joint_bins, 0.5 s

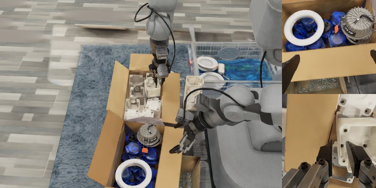R joints 15 76 -121 80 55 -22 -12, 350 -134 166, 0 -1 -100, 97 25 0, 23. L joints 97 -65 -18 -110 -24 32 -12, 296 217 245, 55 -8 -83, -15 -99 -1, 100. Camera 352 844 1160, 5 -68 -74, -100 -7 -1

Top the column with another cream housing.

126 126 131 127 123 127 126 0 128 128 128 128 128 128 128 255
